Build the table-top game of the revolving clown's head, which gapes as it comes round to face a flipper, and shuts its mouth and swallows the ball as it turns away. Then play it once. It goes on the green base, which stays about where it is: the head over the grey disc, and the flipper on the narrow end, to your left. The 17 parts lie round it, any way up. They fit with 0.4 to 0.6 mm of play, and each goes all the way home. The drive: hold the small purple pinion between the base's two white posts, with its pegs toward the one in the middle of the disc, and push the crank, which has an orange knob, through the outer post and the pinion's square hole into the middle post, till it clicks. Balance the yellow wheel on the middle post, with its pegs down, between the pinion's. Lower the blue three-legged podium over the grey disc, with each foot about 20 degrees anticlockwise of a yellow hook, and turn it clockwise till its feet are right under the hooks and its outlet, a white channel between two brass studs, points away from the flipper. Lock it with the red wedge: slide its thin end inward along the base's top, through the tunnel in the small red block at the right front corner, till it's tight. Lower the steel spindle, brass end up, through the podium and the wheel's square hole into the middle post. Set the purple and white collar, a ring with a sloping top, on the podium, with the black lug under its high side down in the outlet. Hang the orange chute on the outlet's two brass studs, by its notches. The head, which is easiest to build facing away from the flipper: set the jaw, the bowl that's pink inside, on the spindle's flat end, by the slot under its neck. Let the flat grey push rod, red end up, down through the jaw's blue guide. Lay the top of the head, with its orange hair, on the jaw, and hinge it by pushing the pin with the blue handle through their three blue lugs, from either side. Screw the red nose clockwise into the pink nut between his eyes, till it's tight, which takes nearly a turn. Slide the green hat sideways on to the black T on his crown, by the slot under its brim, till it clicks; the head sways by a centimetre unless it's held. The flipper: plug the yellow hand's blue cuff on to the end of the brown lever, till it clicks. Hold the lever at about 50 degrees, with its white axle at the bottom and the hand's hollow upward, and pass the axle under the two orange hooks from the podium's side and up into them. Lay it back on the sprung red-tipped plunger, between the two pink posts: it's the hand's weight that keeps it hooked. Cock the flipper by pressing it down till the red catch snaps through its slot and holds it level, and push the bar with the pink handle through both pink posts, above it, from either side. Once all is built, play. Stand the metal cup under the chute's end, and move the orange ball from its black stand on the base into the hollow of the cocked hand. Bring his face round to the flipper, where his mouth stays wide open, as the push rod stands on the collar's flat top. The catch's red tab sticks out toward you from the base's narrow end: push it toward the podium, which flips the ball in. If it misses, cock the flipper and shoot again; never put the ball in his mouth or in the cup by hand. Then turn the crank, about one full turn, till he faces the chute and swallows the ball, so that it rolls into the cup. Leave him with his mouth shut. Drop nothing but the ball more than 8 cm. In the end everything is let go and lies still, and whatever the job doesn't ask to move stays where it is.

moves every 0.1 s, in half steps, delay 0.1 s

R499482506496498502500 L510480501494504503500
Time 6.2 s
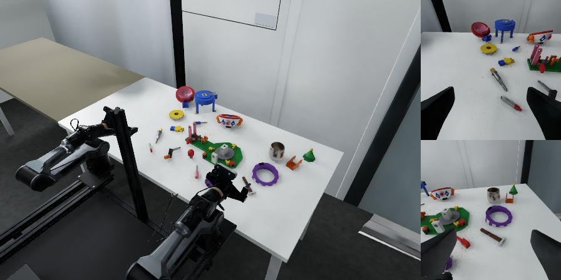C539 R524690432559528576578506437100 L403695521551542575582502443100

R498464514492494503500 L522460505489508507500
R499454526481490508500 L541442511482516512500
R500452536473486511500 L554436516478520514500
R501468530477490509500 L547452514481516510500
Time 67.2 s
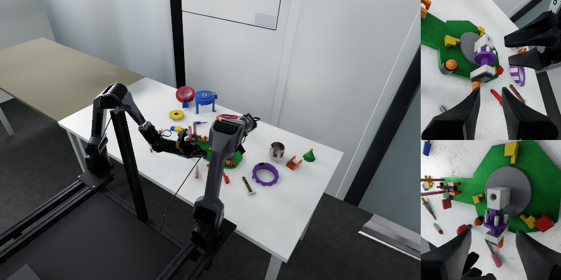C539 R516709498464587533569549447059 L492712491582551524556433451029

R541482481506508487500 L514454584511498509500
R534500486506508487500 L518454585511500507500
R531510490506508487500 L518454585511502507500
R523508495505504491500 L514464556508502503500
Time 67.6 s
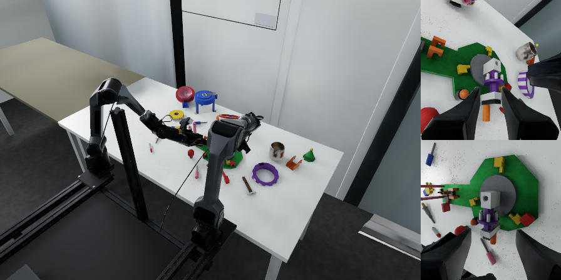C539 R521707495471588537570546445059 L493707506578556528561440449029

R514504500503502492500 L510466555510504503500
R508502501 L508466565513504506500
R506502503 L509460582515504506500
R504502502 L502460591515502508540
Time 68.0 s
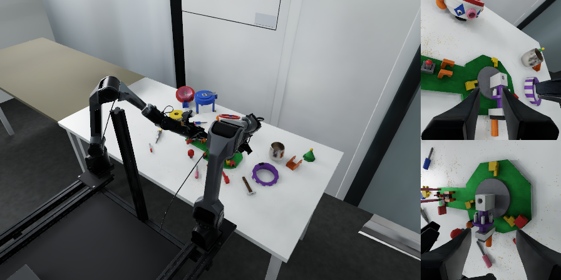C539 R522707495473589538570545445059 L494705516576559529563446445029

R504502502 L496464590515504510540
L494468588515504510540
L488472587515504512537
L482476588516504514523
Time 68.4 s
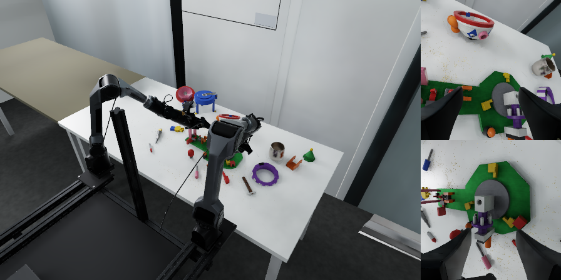C539 R523708495474589538571544445059 L492702530572562532566454441092

L478484588514504516508
L472490587514502516500
L468496585512502516500
L466500585512504518500
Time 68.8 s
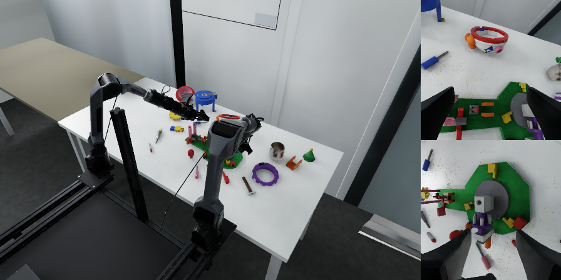C539 R523708495474589538571544445059 L487701544566566536570464438099

L462502582510504517500
L458504582508502517500
L455506579506500517500
L453508577504500517500
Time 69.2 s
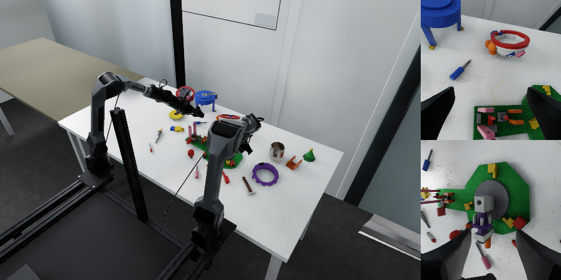C539 R523708495474589538571544445059 L479703557559571537572474435099

L449512573504502519500
L447512572506502519500
L444514570506502519500
L442514570504502519500
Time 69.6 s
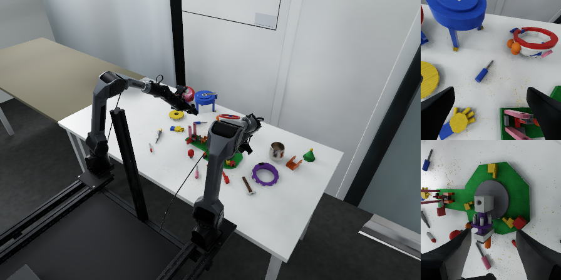C539 R523708495474589538571544445059 L470707568551577538574482435099

L440516567504502519500
L438518565502502518500
L436520563502502518500
L436520563502502518500
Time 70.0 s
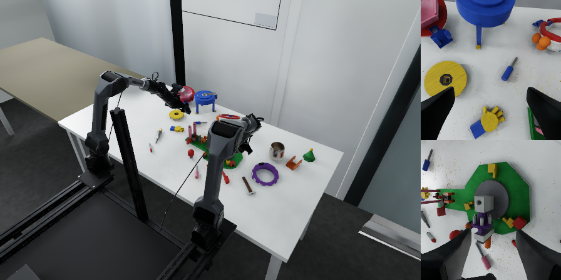C539 R523708495474589538571544445059 L460711577544582537575490434099

L441524560500502516500
L449524555500502514500
L458522545501502510500
L467518538501502508500
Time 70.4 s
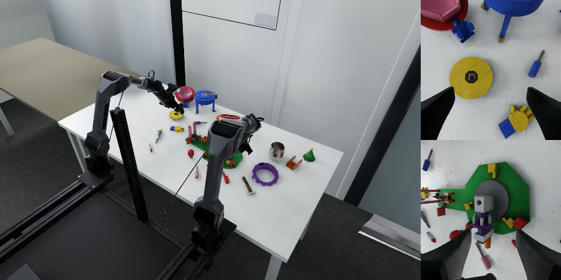C539 R523708495474589538571544445059 L451717585537586536575495434099

L476510531501502506500
L487510527
L495510524
L497510522
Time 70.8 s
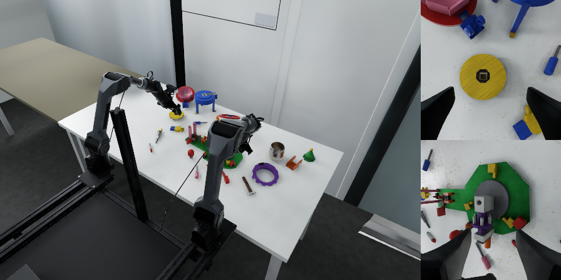C539 R523708495474589538571544445059 L448720588535587534574497433099

L499508522
L501504522504498500500
L503502525
L503502525504496498500
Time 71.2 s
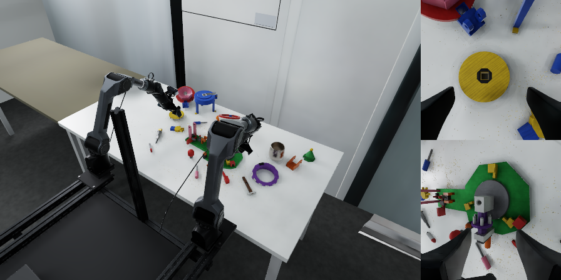C539 R523708495474589538571544445059 L448723589534588533573498432099

L502498520504496498500
L500492518506496499500
L500488518506498499500
L500488518506498497500
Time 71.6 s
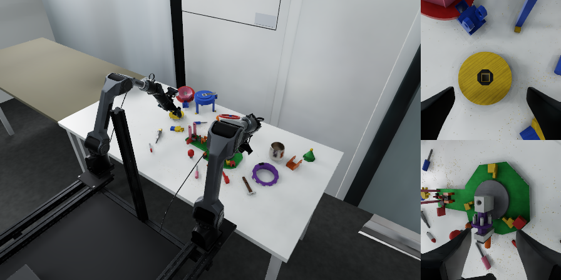C539 R523708495474589538571544445059 L448725590534588533573498432099

L500488516504498496500
L500488516504498498500
L501490512
L501494508
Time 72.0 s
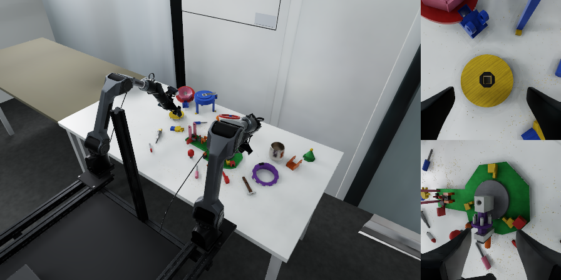C539 R523708495474589538571544445059 L448723591534587535573498432099

L500498504
hold
hold
hold
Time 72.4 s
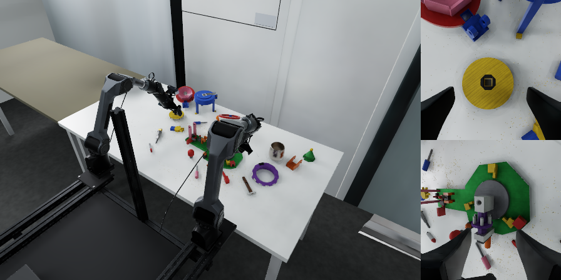C539 R523708495474589538571544445059 L448723592534587535574498433099

hold
hold
L505516507502500500500
L509528511502500502500
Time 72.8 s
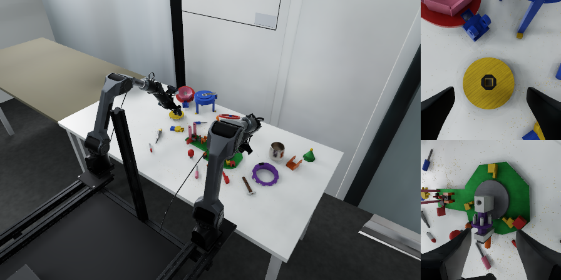C539 R523708495474589538571544445059 L448724592534587536574499433099

L511530513
L511526511
L511520511
L513516510
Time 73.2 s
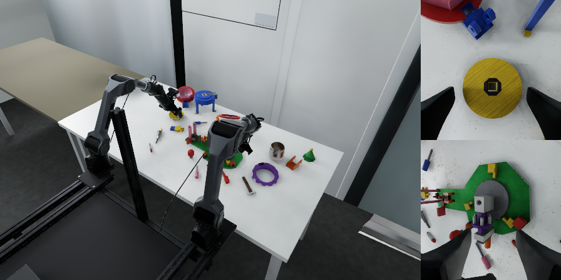C539 R523708495474589538571544445059 L448729595532587536574500433099

L511514505
L512514503
L514514504
L514514504
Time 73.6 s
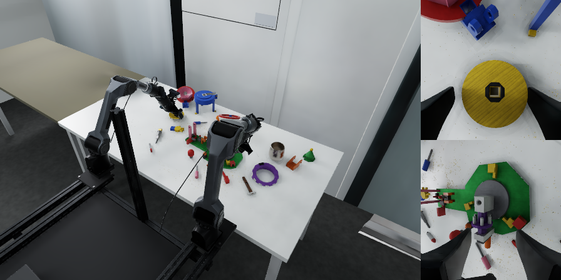C539 R523708495474589538571544445059 L449732596532588536575500433099

L514508502
L510502499502502500476
L510500497502502500476
L508498497502502500488
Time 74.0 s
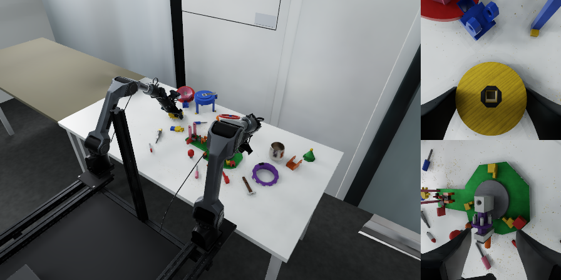C539 R523708495474589538571544445059 L450733597532587536575500433087

L508498497502502500489
L506498497500502500489
L506498497
L504498498
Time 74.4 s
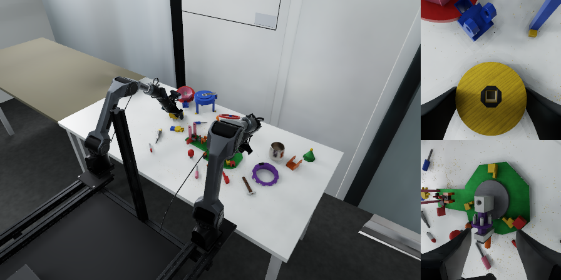C539 R523708495474589538571544445059 L450733596532587536574501433087

hold
hold
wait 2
R505476493 L507478495500502500490
R510452483 L513452491
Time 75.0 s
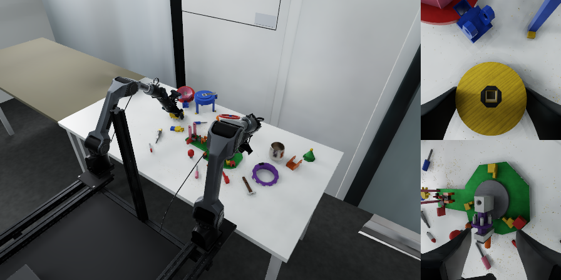C539 R523707495475589538571544445059 L451732596532587536574501433087

R521454460500508500500 L535442480500508498490
R531468441500516500500 L554438470500512498490
R536486432498520498500 L563444463500516498490
R529506439496518498500 L566454455500516498490
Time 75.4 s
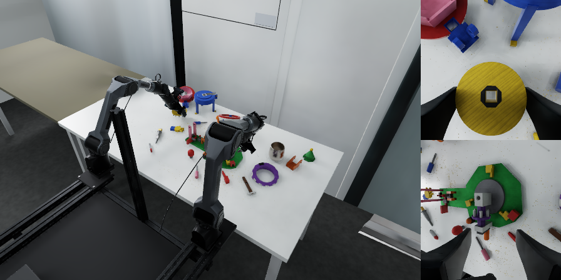C539 R526701487477589540568544442059 L458725592535587534570500428087

R524514450498516498500 L566462451500518500490
R521518458498516496500 L568464452500516500490
R515512474500510496500 L567466447500518500490
R511504489500506498500 L565468445500516498490
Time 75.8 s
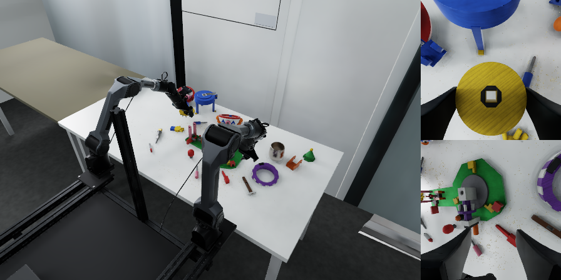C539 R529704479482590539565541436059 L470720584538588530562500422087

R508500499 L563470445500516498490
R506498501 L563470443500516498490
R506498501 L563470441500518498490
R506498501 L559470440500518500490
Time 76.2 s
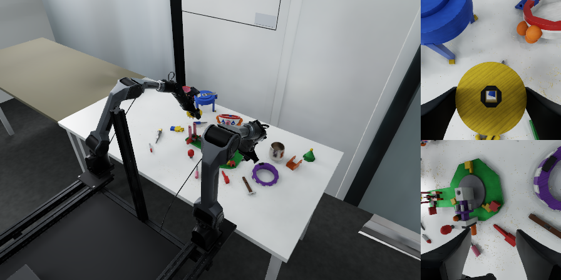C539 R529704479482590540564541436059 L481717574541588525554499416087

R506498501 L558470438500516498490
R506498501 L556474436500516498490
R504498500 L554476436500516500490
L552474434502516500490
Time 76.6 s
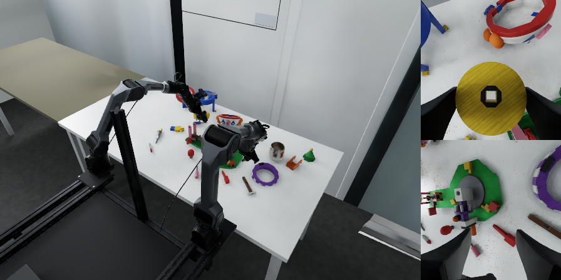C539 R530704479482590540564541435059 L491714564543588521545499411087

L552476432502516500490
L549480429500516500490
L547480429500518498490
L545482427500516498490
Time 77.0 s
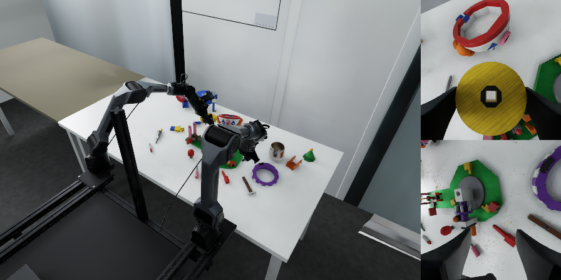C539 R530704479482590540564541435059 L499711552545588517536499407087

L543482426500516500490
L541482424500516500490
L539482424500516500490
L537488424500516500490
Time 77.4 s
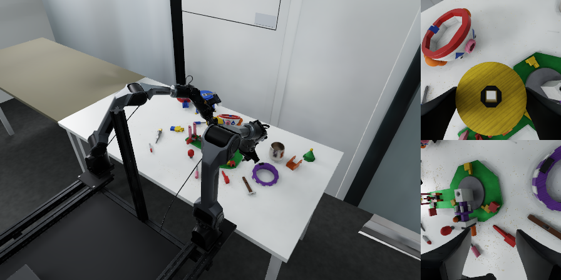C539 R530704479482590540564541435059 L507709539547587513527499404087

L533490421500516500490
L531492421500516500490
L529494421500516502490
L527498425500516502490
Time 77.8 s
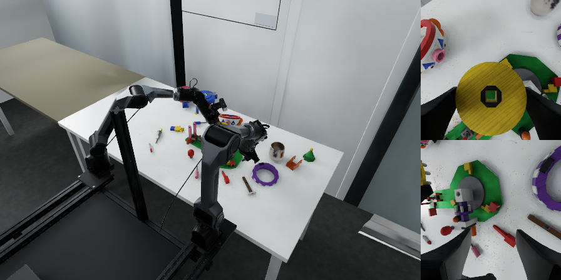C539 R530704479482590540564541435059 L513707526548587508518499402087

L522502432500514502490
L517504444500510500490
L513504455500508500490
L510502465500506500490
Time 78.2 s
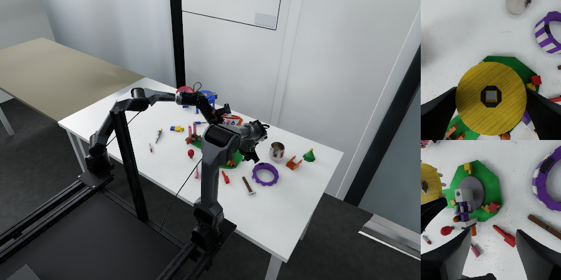C539 R530704479482590540564541435059 L516707515548587504511499401087

L506502481
L506506487
L503512492500502500490
L505514493
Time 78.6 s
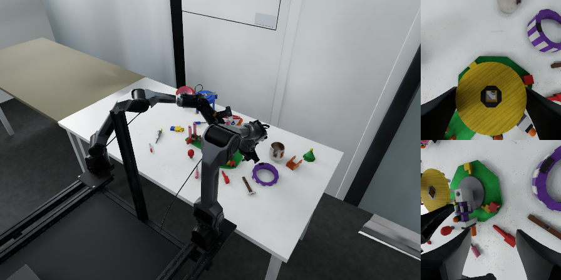C539 R530704479482590540564541435059 L517708512548588503509499400087

L505516491
L505518491500504498490
L503518490
L501518492
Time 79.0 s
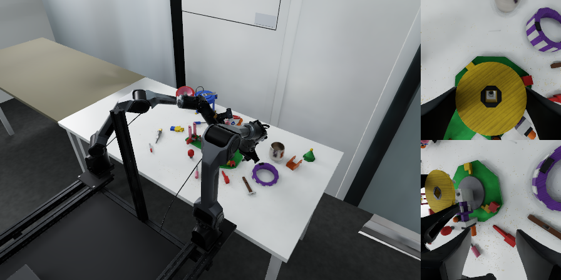C539 R530704479482590540564541435059 L518710511548587503508499400087

L501514494
L501508494
L498506496
L498506496
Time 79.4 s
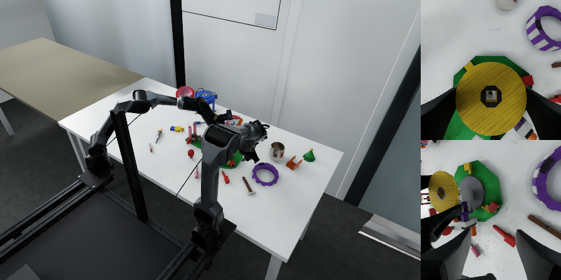C539 R530704479482590540564541435059 L518711510548588503508499400087

L498506496
hold
hold
hold
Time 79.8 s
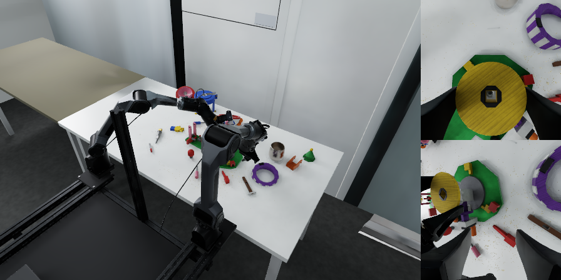C539 R530704479482590540564541435059 L518712510548588503507499400087

hold
hold
L500502502
L500506502502498500490
L500510504504498500490
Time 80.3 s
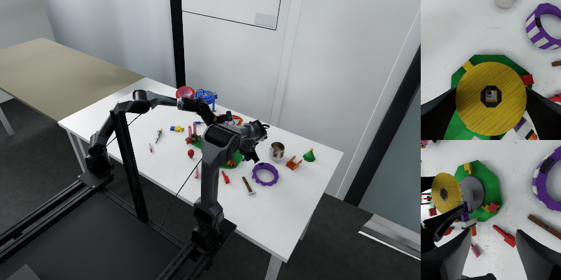C539 R530704479482590540564541435059 L518713510548587503507499400087

L500512504
L499516506
L497518508
L497522508
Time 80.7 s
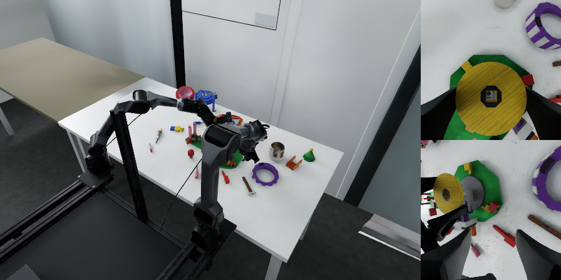C539 R530704479482590540564541435059 L518714509549587503507500400087

L497526506
L497522506
L499516506
L499510506
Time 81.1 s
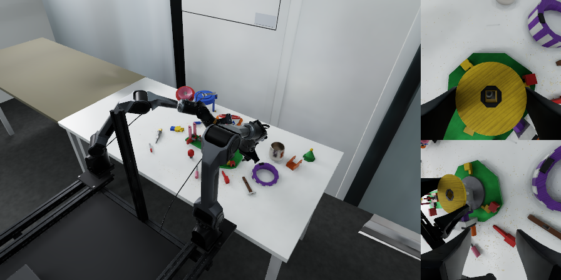C539 R530704479482590540564541435059 L518716510549587503508500400087

L499508506
L499506506
L499506506
L499504506
L500502504
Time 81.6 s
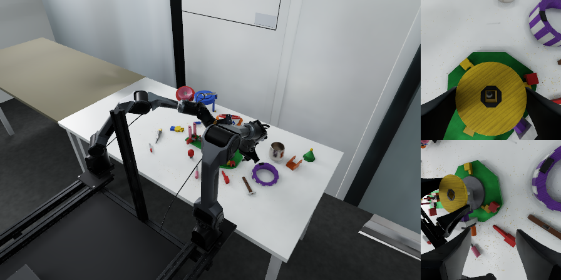C539 R530704479482590540564541435059 L517717510548588504507500400087

hold
hold
hold
L500498502502498500514
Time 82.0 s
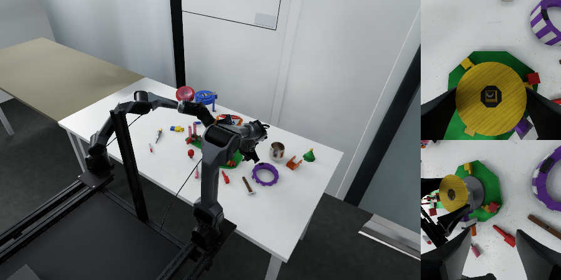C539 R530704479482590540564541435059 L517717510548588504508500400087

L500498502502498500512
L500498500500498500507
hold
hold
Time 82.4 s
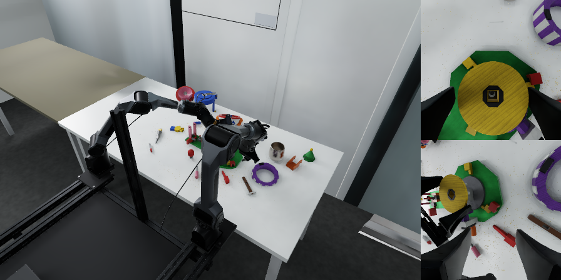C539 R530704479482590540564541435059 L517718511548588505509501400098

hold
L492484499
L482468500
L476458499
L470456499
L474476499
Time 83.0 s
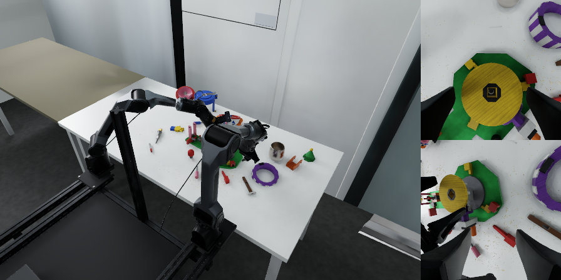C539 R530704479482590540564541435059 L516711510550587506509502400098

L480492500
L484504502
L486506502
L488506503
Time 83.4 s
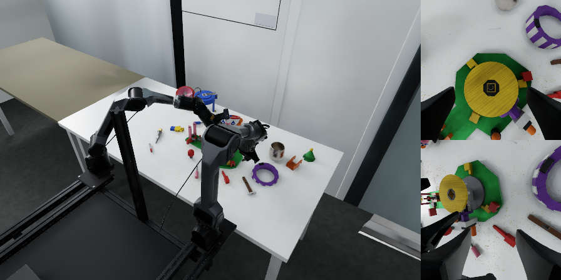C539 R530704479482590540564541435059 L515710510550587506509501400098

L488504503
L490502503
L494502501
hold
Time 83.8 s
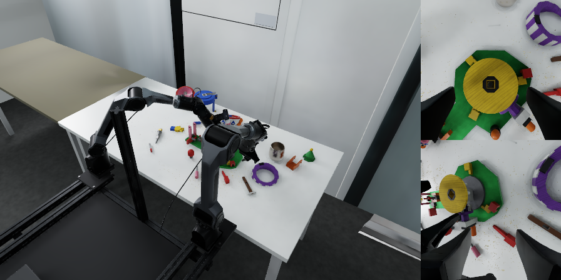C539 R530704479482590540564541435059 L513710510548588505508501400098

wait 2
L494474503
L487448505502500498500
L483414526506500497500
L485392547513498493500
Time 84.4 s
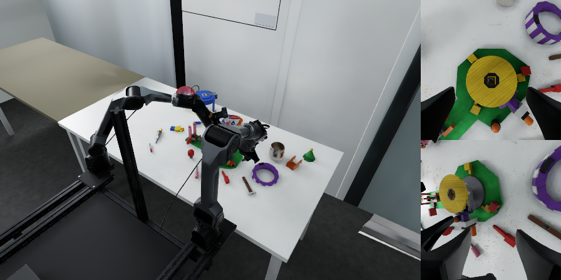C539 R530704479482590540564541435059 L511704510548588505509501400098

L484384571519498492500
L482384583521498492500
L478390588523496493500
L474394588525496493500
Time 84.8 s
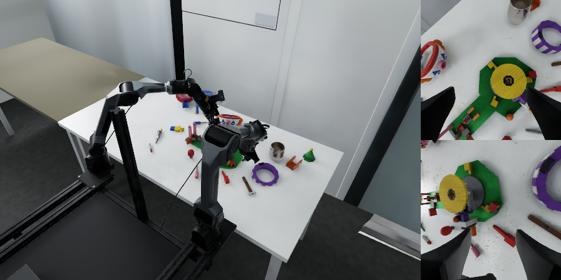C539 R530704479482590540564541435059 L508686523551585514511509401098

L467398589527494495472
L463398590529494495472
L457406596530490499486
L452414601534486502500
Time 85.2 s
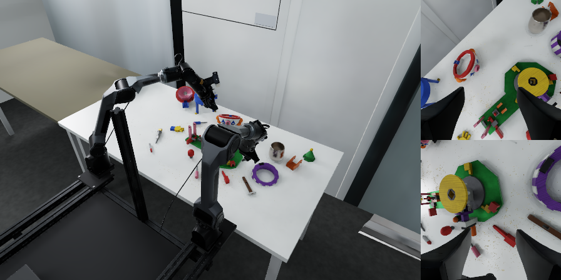C539 R530704479482590540564541435059 L503670538553580527516523404071

L456440600537482508500
L463464594537480512500
L476482570529486511500
L491510559529486513500
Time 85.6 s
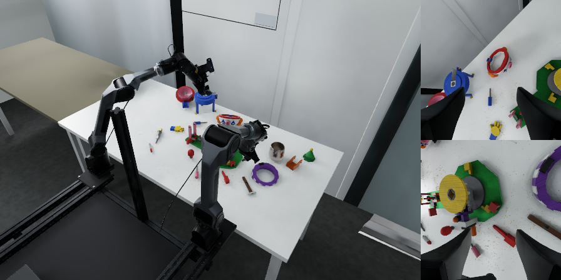C539 R530704479482590540564541435059 L495661553545576547522542412071

L499532558532484518500
L516552552538486519500
L531568544542490521500
L548576524540498519500
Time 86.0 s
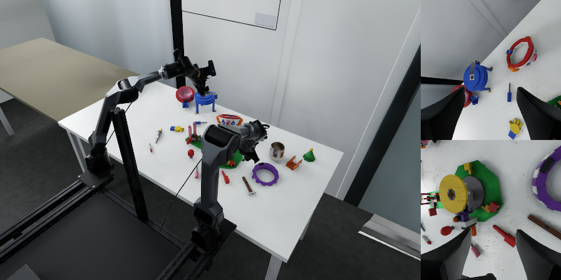C539 R530704479482590540564541435059 L495667562532570564523560423071

L555578508536506516500
L550564500531508512500
L554560490527512509500
L556560484527514509500
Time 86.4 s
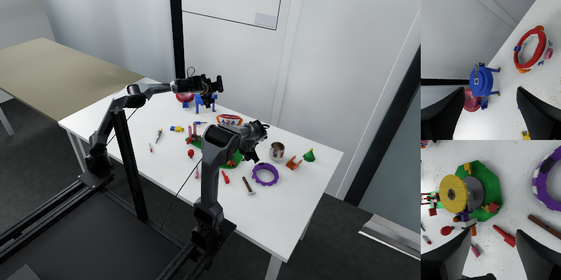C539 R530704479482590540564541435059 L501679563528560575515574435071

L557562480527516509500
L557568474525520509500
L558570470523522509500
L558570467521524509500
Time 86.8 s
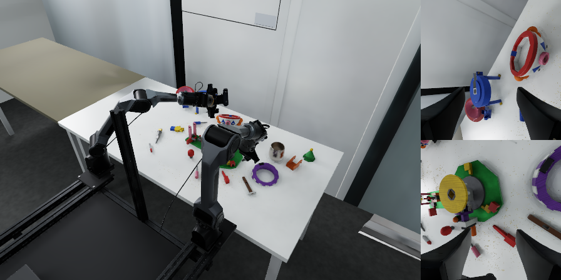C539 R530704479482590540564541435059 L509690560532551580504583445071

L554572466517522508500
L548568469513520506500
L539560472509518505500
L533550478508514503500
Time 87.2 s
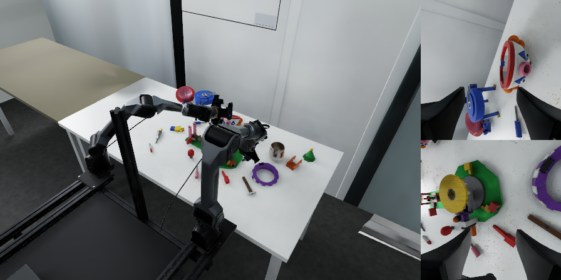C539 R530704479482590540564541435059 L516700556538547580495587451071

L526538481508512503500
L519532488506508501500
L515532492504506500500
L513530495
